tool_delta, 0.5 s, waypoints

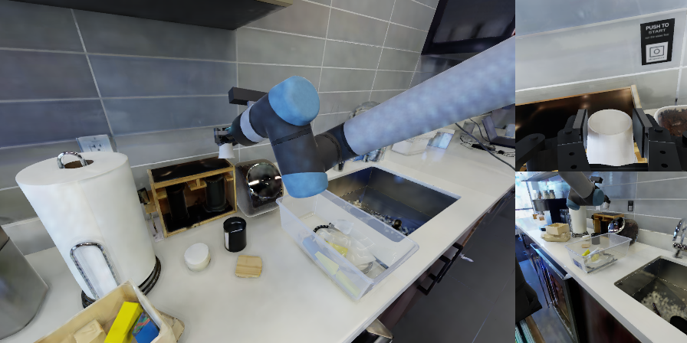R -81 169 525, -50 47 72, 86 15 49, 35. Camera 636, 1 45 89, 100 -2 0

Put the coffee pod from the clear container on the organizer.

R482444592503530479465
